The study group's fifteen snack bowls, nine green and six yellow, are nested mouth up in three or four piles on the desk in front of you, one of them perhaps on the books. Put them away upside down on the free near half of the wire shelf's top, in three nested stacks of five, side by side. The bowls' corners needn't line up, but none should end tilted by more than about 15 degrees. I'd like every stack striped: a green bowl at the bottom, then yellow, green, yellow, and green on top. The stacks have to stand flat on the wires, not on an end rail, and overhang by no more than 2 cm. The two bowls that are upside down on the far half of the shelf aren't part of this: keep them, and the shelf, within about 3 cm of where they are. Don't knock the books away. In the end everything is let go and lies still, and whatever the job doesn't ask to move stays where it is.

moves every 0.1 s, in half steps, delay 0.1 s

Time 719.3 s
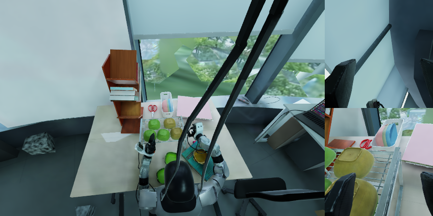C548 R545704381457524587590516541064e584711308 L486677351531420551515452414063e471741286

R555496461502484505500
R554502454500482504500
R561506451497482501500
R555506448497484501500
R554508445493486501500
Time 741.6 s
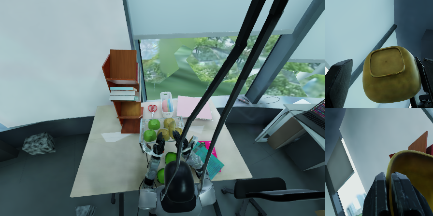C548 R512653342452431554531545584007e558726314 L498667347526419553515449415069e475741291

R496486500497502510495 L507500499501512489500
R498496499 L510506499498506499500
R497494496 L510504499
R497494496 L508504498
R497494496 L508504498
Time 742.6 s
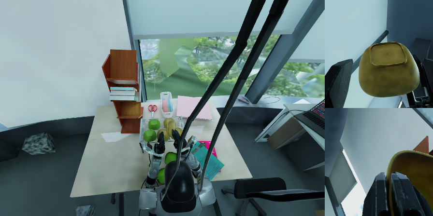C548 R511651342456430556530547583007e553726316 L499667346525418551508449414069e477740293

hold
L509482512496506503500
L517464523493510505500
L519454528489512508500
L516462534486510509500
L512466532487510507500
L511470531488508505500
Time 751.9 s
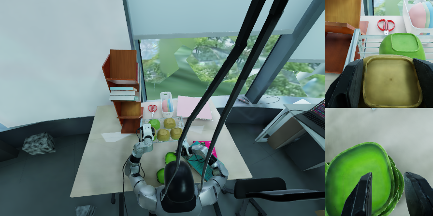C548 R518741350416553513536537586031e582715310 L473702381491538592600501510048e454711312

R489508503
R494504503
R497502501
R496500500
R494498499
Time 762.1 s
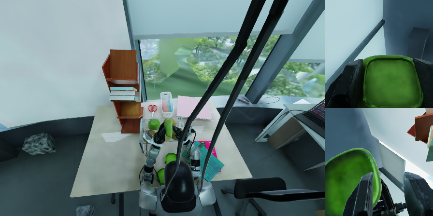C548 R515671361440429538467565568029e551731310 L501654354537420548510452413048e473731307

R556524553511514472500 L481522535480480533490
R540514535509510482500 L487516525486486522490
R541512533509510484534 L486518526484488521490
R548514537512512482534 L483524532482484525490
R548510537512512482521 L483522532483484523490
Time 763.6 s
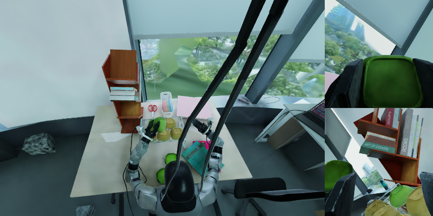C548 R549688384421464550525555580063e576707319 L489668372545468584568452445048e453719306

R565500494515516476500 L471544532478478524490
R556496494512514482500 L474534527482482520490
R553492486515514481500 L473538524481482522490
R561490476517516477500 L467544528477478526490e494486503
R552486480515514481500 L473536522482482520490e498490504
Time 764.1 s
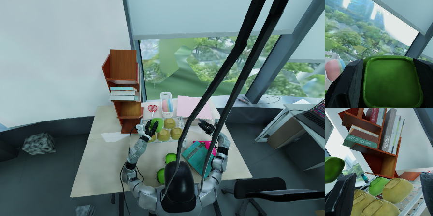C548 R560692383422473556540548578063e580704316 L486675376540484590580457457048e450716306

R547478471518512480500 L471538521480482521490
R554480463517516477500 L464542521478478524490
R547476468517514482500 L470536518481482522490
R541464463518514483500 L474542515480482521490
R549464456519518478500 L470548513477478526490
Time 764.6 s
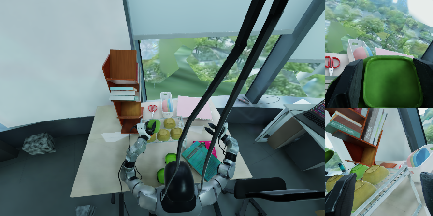C548 R571694377425485565557535574063e588706306 L481683380529503596591469473048e449712307

R558464443520522472500 L467554514472476530490
R543454446522518476500 L471552512472478530490e507488513
R529454459521514482500 L475542509479482523490e509494512
R523452465521514482500 L477538506480484521490
R522456468518514483500 L473534504481482519490
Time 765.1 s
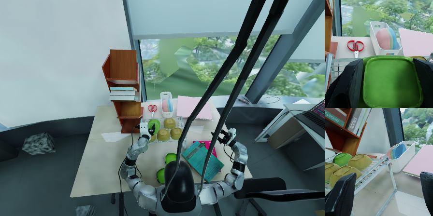C548 R580695369433496574572521566063e594707295 L478691381516521596598484488048e450709309

R520460467517514482500 L480534503481484519490
R513460475517510486500 L483528502485486515490
R509462482516508488500 L486524501490490510490
R508464486514508487500 L486522501491492509490e513508509
R508468486512508486500 L487522502491492509490e515510510
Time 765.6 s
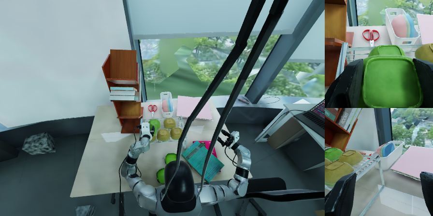C548 R584693364440500580579510560063e596707288 L476697381505532595600496496048e451708310

R507470488512510486500 L486520501491490509490
R508472489512510486500 L477516501493488510490
R507474490510508490500 L484514500494492506490
R507478492508504493500 L490510501495494502490
R506480494506502497500 L489506503497494501490
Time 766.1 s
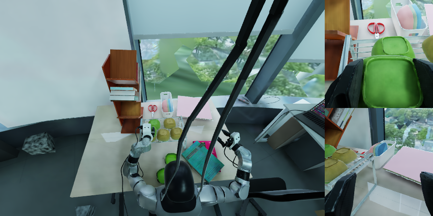C548 R584692363444501583583503556063e596707286 L475700381500536593600501499048e453709312

R505482496506502497500 L490504501
R505480496508502498500 L490502501
R505480496508502498500 L490502501
R505484496 L490502501
R502490496 L493502501
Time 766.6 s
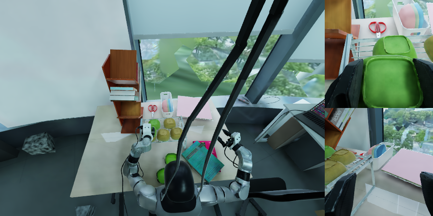C548 R585690362444500583583501556063e596707286 L475701381499537593600502500048e453709312

R501494498 L493500501
L496500500
hold
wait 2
L498516499
L498530499
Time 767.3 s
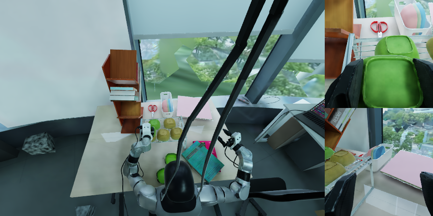C548 R585689362445499583583500555063e596707286 L474702381498538592600501501048e453710311

L501532498
L504524500
L504520500
L502518501
L504514500
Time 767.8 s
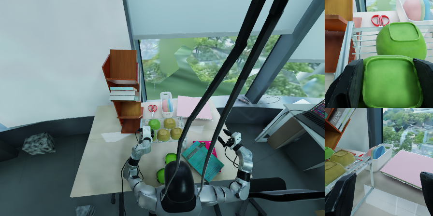C548 R585689362445499583583500555063e596707286 L473709381498538592600501502048e452714309

L504510500
L504506500502502501522
L504502500500502500522
L503500499500502500519
hold
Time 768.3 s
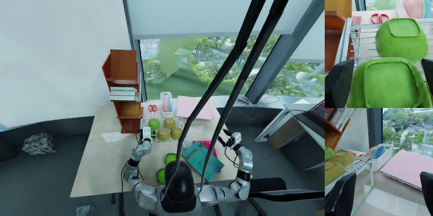C548 R585689362445499583583500555063e596707286 L474710381498538593600501501069e452715308

hold
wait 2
L502480501
L502460501
L502454496500504500500
L499460493501508498500
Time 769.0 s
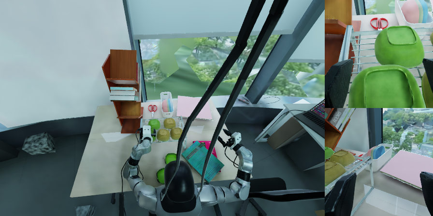C548 R585689362445499583583500555063e596707286 L474704381499537593600502500069e451712309

L502466483501522498500
L506464476504536497500
L509470466504544497495e472484476
L513474459503546499495e470488470
L516486449502546501500
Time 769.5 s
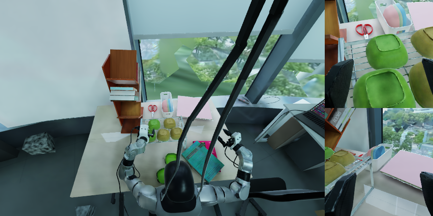C548 R585689362445499583583500555063e596707286 L476697376524535591597500475065e446707306

L512492443503544504500
L518504437501544503500
L517508434500542504500
L519520431498540504500e469498440
L518528428495540504500e472500437
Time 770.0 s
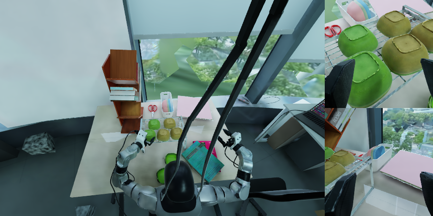C548 R585689362445499583583500555063e596707286 L480700362550538578583502445065e441707297

L515514451499526502500
L517516455498524499500
L516530449495526502500
L510534451494524503500
L511532454495522504500
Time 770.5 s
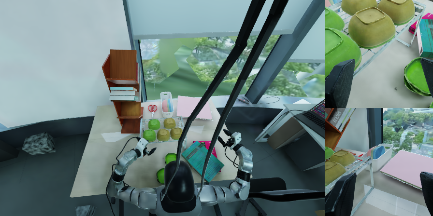C548 R585689362445499583583500555063e596707286 L485708349566543562569499428065e437709287

L513540450492524502500
L511542454490522501500
L513546455489522503500
L514550453487524502500
L512550457487522502500
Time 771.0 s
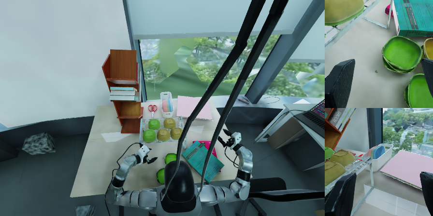C548 R585689362445499583583500555063e596707286 L488718338574549546555494417065e437712281

L514554457484522500500
L513556459481522501500
L512554461481522501500
L510546469483520502500
L506540476484518500500
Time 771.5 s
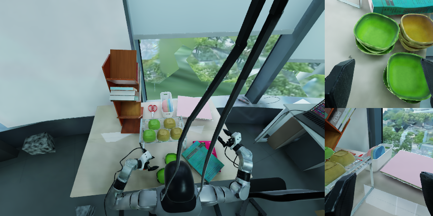C548 R585689362445499583583500555063e596707286 L492728329580554526540484410065e437713277

L503536481482514499500
L501530485487510500500
L500524487488508501500
L499516493493504501500
L498516495489506499500
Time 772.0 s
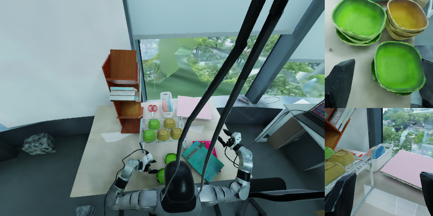C548 R585689362445499583583500555063e596707286 L493734325582556514531476408065e437713278

L499516493487510500500
L498520492485512499500
L499522490482514499500
L498518492487510500500
L498512495491504500500
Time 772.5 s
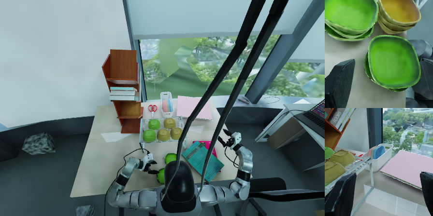C548 R585689362445499583583500555063e596707286 L494737324583555501522468408065e437713280

L497508496
L497504501
L497504501
L497502501
hold
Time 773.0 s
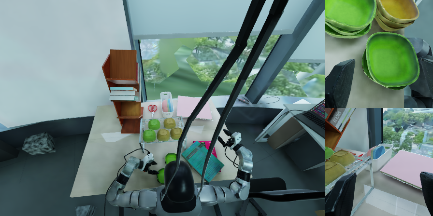C548 R585689362445499583583500555063e596707286 L494737323583556500522467408065e438713282

hold
L508520507497496505465
L520538513496494512465
L525552516494492515478
L526554512493492517500
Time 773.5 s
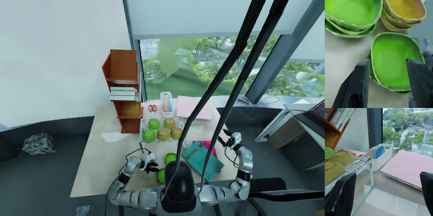C548 R585689362445499583583500555063e596707286 L496742326581559502527466410031e439715284

L523550508492492519500
L520544504492492519500
L515534501494494515500
L513526498497498510500
L508514498500500504470
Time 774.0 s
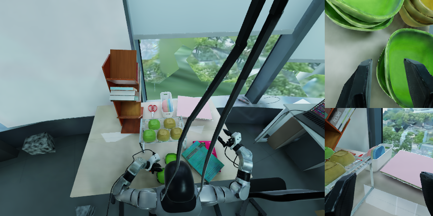C548 R585689362445499583583500555063e596707286 L500751327574567503536466413030e442719288

L505506498501502503470
L504502500502502501484
L505500498
hold
hold
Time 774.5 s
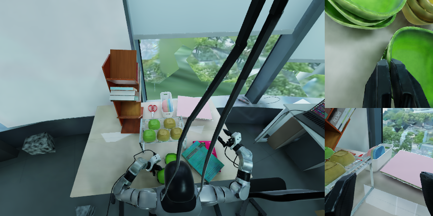C548 R585689362445499583583500555063e596707286 L500752327573568503536466413002e442719289

L503470499
L501440498
R486496504499500502507 L500432496500500491499
R474492511500500504507 L498444487499498481499
R449486518504500514500 L495452484500498470499
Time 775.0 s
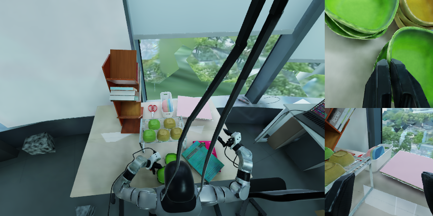C548 R584688363446499584584499554069e596708286 L500743327575566504535466413002e442718289

R431480522508498523500 L495450484503498465499
R436486518507498522500 L499456490506500472499
R434486517507498520500 L498456492507500474499
R429484518507498522500 L497456489504500475499
R418480522509498525500 L496454486504498472499
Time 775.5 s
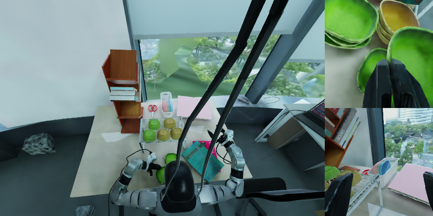C548 R571683368447484584584508554069e593713291 L499735324587549506529460413002e440718282

R441488513505498516500 L498466492504500480499
R440492511505496516500 L499464493504500480499
R433484511508496518500 L499460493502500476499
R415480515510494524500 L498454492501500473499
R435486511508496515500 L497464494501500478499
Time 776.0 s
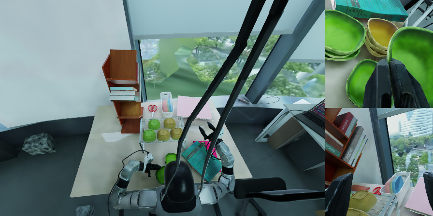C548 R557679371450471582581517556069e586719298 L499727322593535508523457413002e440719278

R433488507508496515500 L497460496501498478499
R427486509509496516500 L498454499500498475499
R412480507511494522500 L499446502500498470499
R412482503511492522500 L501442507497500467499
R409482496513490523500 L502434513498500465499
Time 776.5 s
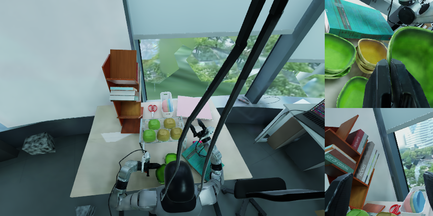C548 R542675373454458578576526560069e576725306 L499717322598518509516455412002e441721278

R423486495513492518500 L501444512497500471499
R425486487512488520500 L503440520496498469499
R425486478513486523500 L507430529497498464499
R438488480510488519500 L506442523496500470499
R449490473511486517500 L508448527495502472499
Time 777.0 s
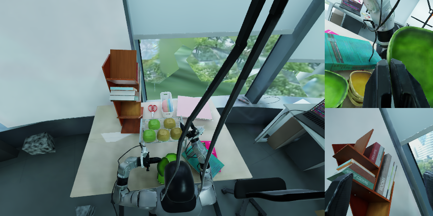C548 R528672371457444571566534567069e564730308 L500703327599495510507453412002e443723284

R453492465510484519500 L510444537493500471499
R454494464510482519500 L511444535496500470499
R461496459508480518500 L510446540493500471499
R469496452509478521500 L514444546494500469499
R472496451507478520500 L516442547496500470499
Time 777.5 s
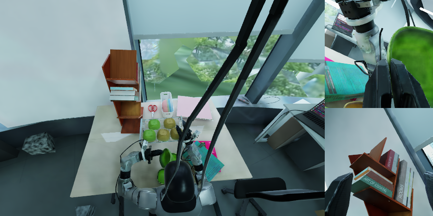C548 R523672366460435564555539574069e557734306 L503691336596476511498451413002e447723294

R477494446508476523500 L516444550493500471499
R483496443508474523500 L517444552493500471499
R487496443506474523500 L515446551493500471499e548500553
R491494441505472525500 L516448554494500469499e554502552
R496492441504468527500 L518448555496498470499
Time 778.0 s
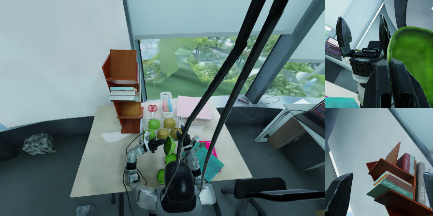C548 R523672357463427557538544581069e554738299 L507679347589456512487450415002e456723305

R497492446503470524500 L515456551495496475499
R496488452504472522500 L515462544494496477499
R497488460502474522500 L515466535496498478499
R496488466500474521500 L516468529497500480499
R496490470501478519500 L514474524500500484499
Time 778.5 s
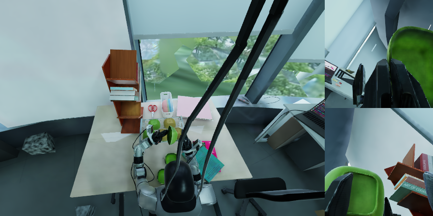C548 R525671349467421552519548586069e553740295 L510670357579441517480450416002e465723312

R493492476501482514500 L511480517499500488499e531496514
R491482479499476520500 L515474515500498479499e543504512
R493470480499468527500 L517464516498498470499
R491474484499472522500 L512472511499498477499
R489486487501482512500 L507480504501500489499
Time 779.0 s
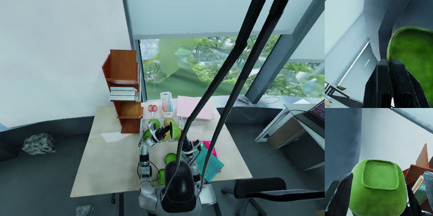C548 R526669347471418549503550587069e551740294 L512666361569430519474451417002e472723314

R487496491500490504500 L504490497
R487496491501492503500 L507492495
R487496491499492502500 L507492495
R487496491499492502500 L508492493
R490496493502494501500 L507494495
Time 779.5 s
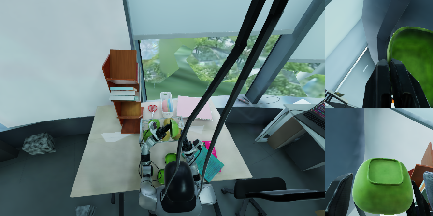C548 R526668347471417548498551586069e551740295 L512665362567429520473452417002e474723314

R494496494 L505496496
R496498495 L503496495
hold
hold
hold
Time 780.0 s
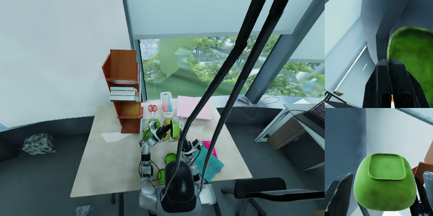C548 R525667346471417547496550587069e550739296 L513664361567429519473452417002e474723314

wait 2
R493484510498496499500
R483466518499494497500
R480458525497490496500
R484464530496492495500
R487470529496494495500
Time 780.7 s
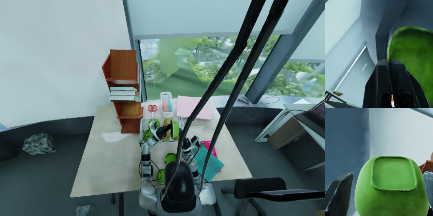C548 R521660348467417544492549587069e549736302 L513664361567429519473452416002e474723314

R488472526497494496500
R490478522
R493482517496496498500
R496490512498498499460
R499496506498498499460
